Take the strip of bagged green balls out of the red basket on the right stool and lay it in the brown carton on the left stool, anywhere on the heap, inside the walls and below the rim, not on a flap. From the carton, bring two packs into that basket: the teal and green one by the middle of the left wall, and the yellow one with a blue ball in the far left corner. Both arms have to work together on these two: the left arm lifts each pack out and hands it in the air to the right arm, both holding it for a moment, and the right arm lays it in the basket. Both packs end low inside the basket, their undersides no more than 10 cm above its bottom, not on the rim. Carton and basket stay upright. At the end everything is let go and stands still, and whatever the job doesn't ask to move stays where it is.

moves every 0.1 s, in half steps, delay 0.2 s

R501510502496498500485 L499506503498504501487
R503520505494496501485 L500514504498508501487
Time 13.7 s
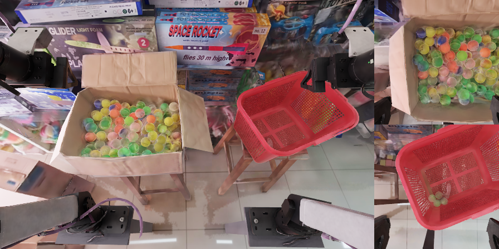C559 R579578326499588548600500501090 L416580330499589546600501500090

R507544510483492502492 L499530510496520500493
R511564512474488503500 L497546515494530501500
R513580516469484505500 L494554523494538501500
R510586515465482507500 L497554529494544501500
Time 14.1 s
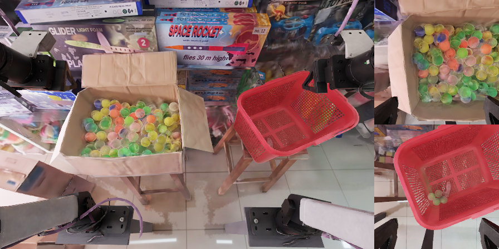C559 R580583328498591542600500503075 L415584330501590543600502494078

R509586513465480507500 L498552530496546502500
R507586512465480507500 L500552530498548501500
R507586508465478507500 L501552527497548499500
R507586505464480508500 L499550528497548499500
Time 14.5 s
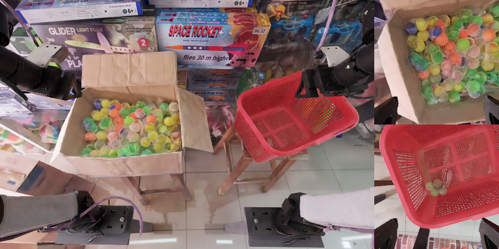C559 R583597332494597524599504510075 L414593333508593536597501474078

R509586504464480508500 L499552528497548499500
R509584504463480507500 L500552525496550500500
R509580504467482506500 L501552522495548498500
R511574503469482505500 L500552521495548498500
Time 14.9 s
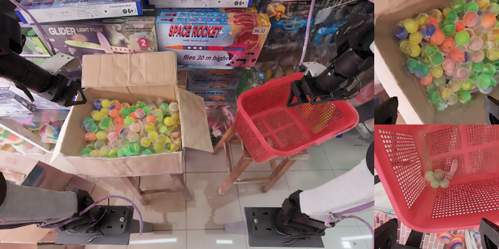C559 R584610334489599507598509517075 L413601336514594530590501456078

R509574500472484504500 L500552521496548497500
R508574498474484503500 L500550521496548497500
R505576493477486503500 L500550521496548497500
R501580490477488503500 L500550521495546498500
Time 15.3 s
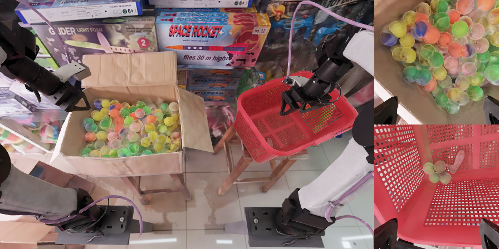C559 R586626336487599489596515523075 L412611339519596519576498435078

R498584483478490505500 L498546522496546497500
R494590476478490505500 L497542524496546497500
R490590469480492504500 L497542524497546499500
R489588467484492504500 L498546522496548500500
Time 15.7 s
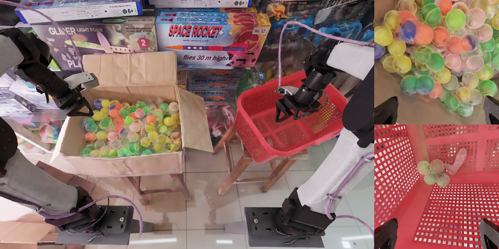C559 R587637337487597481595518525075 L412620341522597510562494422078

R485582467488494502500 L499546519496546500500
R484574470490494503500 L496542518494542501500
R485560476492494502500 L498532513496534500500
R487550480493496504500 L499526512496530500500
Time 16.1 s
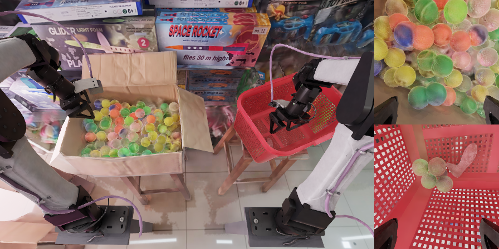C559 R586650333486596475595520525075 L410628345524597503545491411078

R487542480493496504500 L501522506496526500500
R487538475490496503500 L501520506496524500500
R486534474490496503500 L502518504495520498500
R486528474490498503500 L502516504495516498500
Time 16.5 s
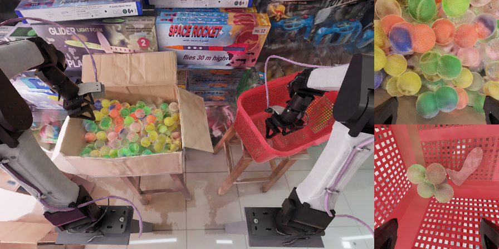C559 R586658332487596476595520526075 L410633347523597498533490406078

R486522474488498504500 L504512503495514498500
R486520474488498504500 L504510500495512498500
R485522472488498504500 L504510500495512498500
R486522469488498504500 L504512500495512498500
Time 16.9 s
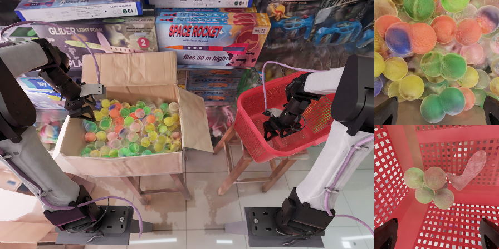C559 R585662332487596476594519527075 L409635348522597495526490404078

R486518469487498505500 L504510498495510498500
R487512473488498504500 L505508497495508498500
R487508473488498504500 L505504497495506498500
R487506473487498505500 L505502497496504497500
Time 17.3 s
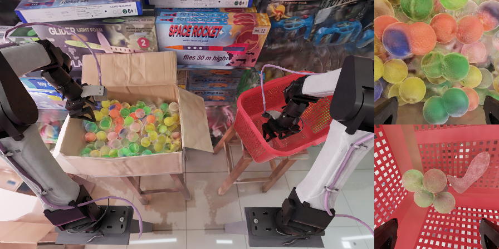C559 R585664331487596476594519527075 L409637348521598494522489403078

R487504473487498505500 L507502496495504496500
R487504473487498505500 L507502496495504496500
R488502474488498504500 L507502496495502496500
R490498478490498503500 L506500494
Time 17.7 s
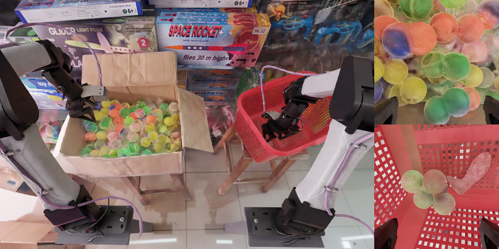C559 R585665331487596476594520527075 L409637349521598494521489403078

R493498483493500504500 L506498494
R496498488 L505498497
R497500495 L504498498
L504500500
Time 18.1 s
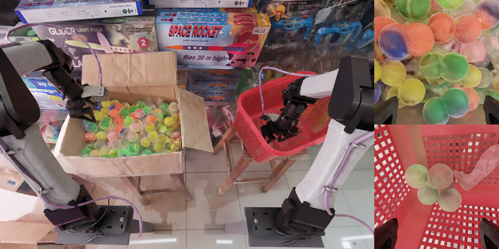C559 R584665328486595472594522527075 L409637348522597492520487403078

hold
hold
hold
hold
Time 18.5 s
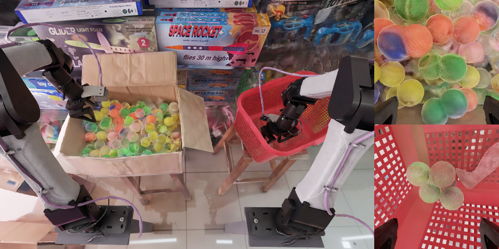C559 R583665328486595471594522526075 L409637348522597491520487403078

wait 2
R502506499 L502506499
R501514497 L504512498
R498530492 L509526495
R496544493 L512542493
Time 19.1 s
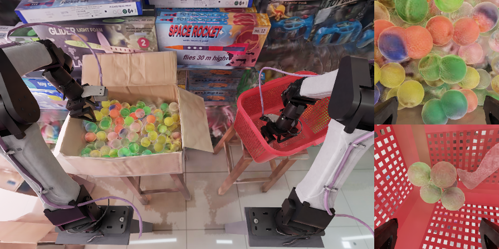C559 R583665327485594470594523526075 L410637348523597492520487403078

R496556493 L515554490
R496560497507500496500 L515558494500498500500
R497560504510500497500 L512556498
R498558508510500497500 L512554501
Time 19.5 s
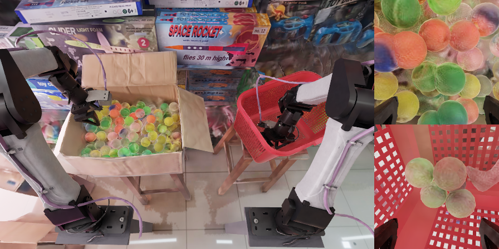C559 R582671323484593467593525525075 L412642346523597490518486403078

R498552513510500497500 L508548502
R495550507508500498500 L508542502
R495536507508500498500 L504532503
R497524515510500497500 L503524501
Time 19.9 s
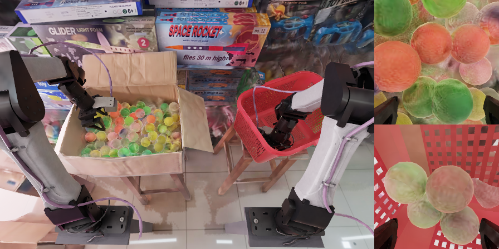C559 R581681320484593467593525526075 L414650346523597490518485403078

R499514514507500496500 L500516500
R499508514505500497500 L501512497
R499504512 L503510496
R499504512 L502510495
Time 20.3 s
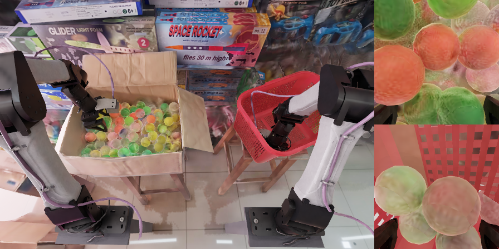C559 R581683320485594469593524527075 L415652346523597491518487403078

R499504512 L501510493
R499504512 L501510493
R501502511504502498460 L502508495499498498460
R502500508504502498460 L499504498499498498460
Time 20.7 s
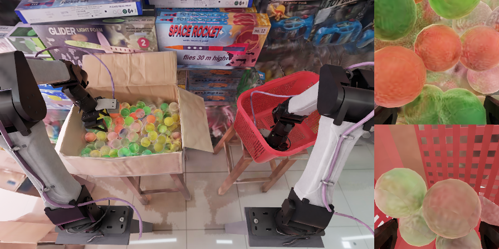C559 R580684321485594469593524527075 L415653346523597491519487403078

R503500505502502499460 L500500500500498500460
R503500505502502499460 L500500500500498500460
R503500505502500499460 L500500500500500500460
R503500505 L498500501500500500460
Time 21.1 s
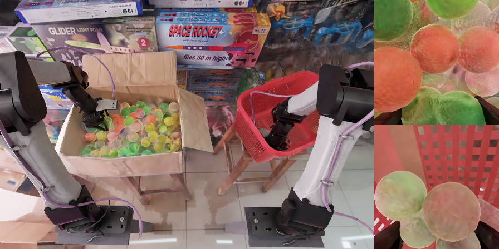C559 R580684321485594470593523527062 L415653346523597491520486403058

R505494509 L498496501
R507486512 L498492501
R511466521 L498482501
R514446526 L498470501
R513420520 L498460501
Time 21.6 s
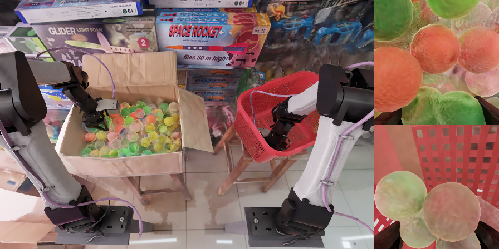C559 R581683323485595471594523527062 L415653346523597491520486403058

R508398514 L499452503
R506402506 L500452504
R504398503 L502446504
R501398497494500501490 L505440504
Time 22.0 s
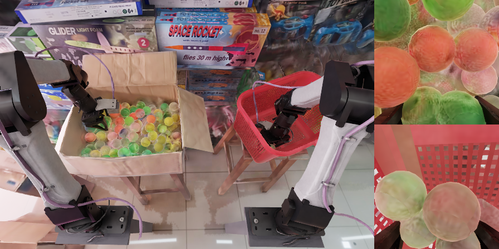C559 R582676327486595473594522527062 L415652345524596489520484403058

R500390496494500501490 L506434506507500501490
R500382500 L508424507510500501490
R500378500 L512420505510500501490
R496380497494500501490 L515418503508502502490
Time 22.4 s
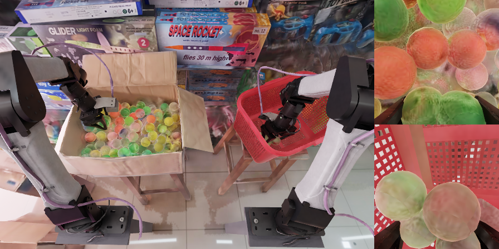C559 R583663330486595473594522527062 L416649345524596488520483404058

R491380491494500501490 L517418502507502501490
R486380487 L516420500505500502490
R481380485496500502490 L517420498505500502490
R472380481501500502490 L517418498505500502490
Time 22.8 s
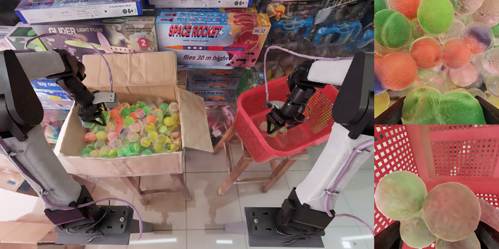C559 R583647334486596474594521527062 L418641345524596489520484403058

R463384477505500502490 L518416495505500502490
R457386475508500502490 L516416496507500501490
R448392476511500503490 L517418493507500501490
R445396475515502503490 L517418493505500502490
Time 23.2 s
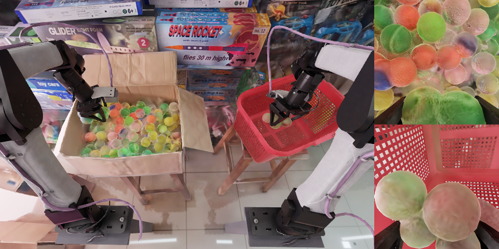C559 R579633334487597477594519529062 L420634345524596490520485403058

R442402472518502504490 L519420494506500503490
R457426475514502504490 L513432495505500502490
R462436475511504503490 L511436492505500502490
R466448475508504502490 L510440493505500502490
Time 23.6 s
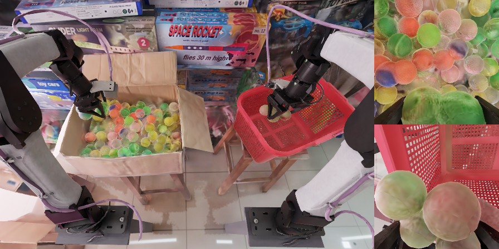C559 R572621333487598486593517531062 L423628345524597490520485403058

R464448476510502501490 L510440493508500502490
R465448478511502503490 L509440495508500502490
R472452479511502503490 L507442496508500502490
R478462480506502503490 L506446499508500502490
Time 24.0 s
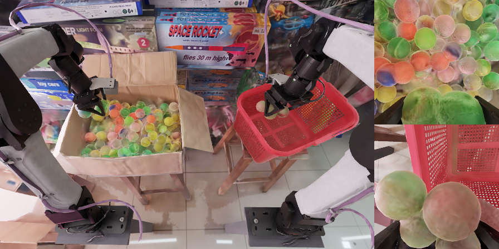C559 R567615331487599491593516532062 L424624344524596489520484403058

R483466482505502502490 L507450496508500502490
R484468484505502502490 L506452494508500502490
R484466484508502502490 L504452495510500501490
R485464485510502501490 L504452498510500501490
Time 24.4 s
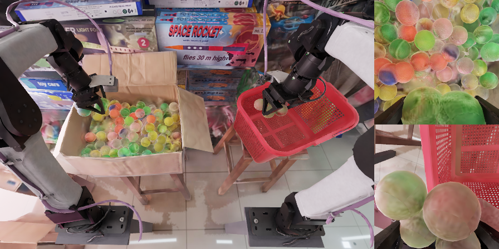C559 R564612330486599493594515532062 L425622344524596489520484403058

R483464486508500502490 L504450500510502501490
R488470486505500502490 L504454500510502501490
R492476489 L504458498510502501490
R495476491 L503462496508502502490
